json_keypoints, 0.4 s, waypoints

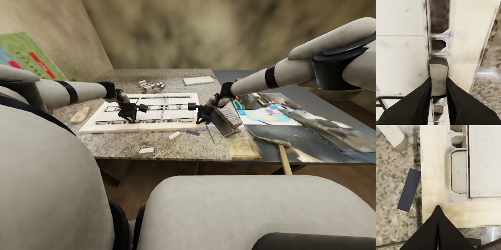R 508 -3 31, 1 43 -90, 100 1 2, 0. L 529 388 31, 0 0 -100, -100 -4 0, 22. Base. Camera 63 59 468, 70 0 -72, -1 -100 0
{"right": {"points": [507.0, -55.3, 139.4, 498.2, -3.6, 31.0, 518.2, -3.4, 31.3]}, "left": {"points": [528.8, 387.9, 151.1, 507.6, 387.0, 31.1, 549.8, 388.9, 31.1]}, "base": [0.0, 0.0, 0.000]}

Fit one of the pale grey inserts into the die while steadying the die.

{"right": {"points": [507.6, -56.9, 135.8, 497.1, -6.0, 27.2, 517.1, -5.7, 27.2]}, "left": {"points": [528.3, 387.2, 151.1, 500.9, 386.9, 31.0, 556.5, 389.0, 31.2]}}
